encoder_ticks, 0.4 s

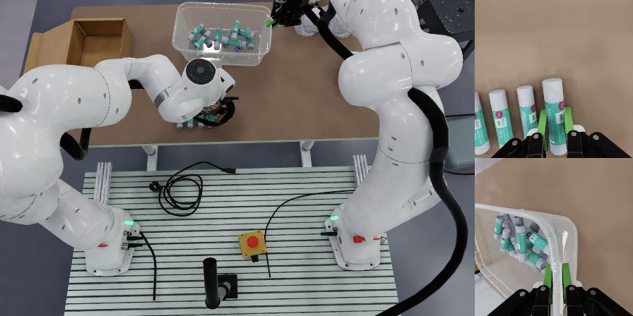R joints 24 26 -17 -98 56 121 -15, 664 -160 97, 6 64 -77, -7 -77 -64, 15. L joints -34 -1 -12 -143 15 148 -58, 351 58 21, 17 0 -99, 0 -100 0, 22. Camera -163 -17 1006, 34 -1 -94, -3 -100 0
2320,2342,1858,932,2689,3421,1881,15,1661,2039,1907,423,2223,3737,1391,22

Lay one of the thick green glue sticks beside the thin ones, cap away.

2320,2342,1858,932,2689,3421,1881,0,1662,2040,1906,424,2224,3737,1389,36
